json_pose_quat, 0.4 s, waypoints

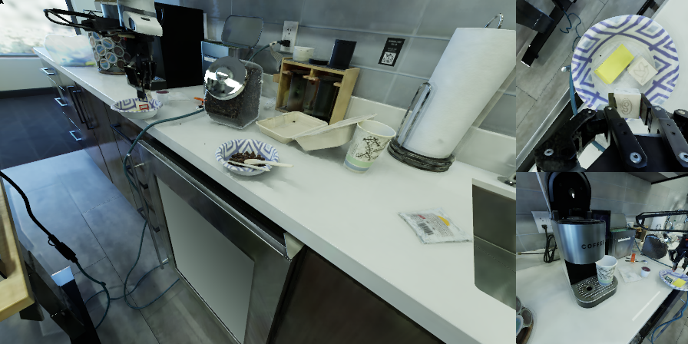R 484 49 78, -8 9 -99, 78 62 -1, 32. Camera 207 -673 282, 64 52 -56, 67 -73 10
{"arm": {"position": [0.484, 0.049, 0.078], "rotation": [0.056, -0.435, -0.899, -0.021], "gripper": 0.032}}

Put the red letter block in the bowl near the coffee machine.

{"arm": {"position": [0.492, 0.052, 0.079], "rotation": [0.057, -0.433, -0.899, -0.027], "gripper": 0.000}}
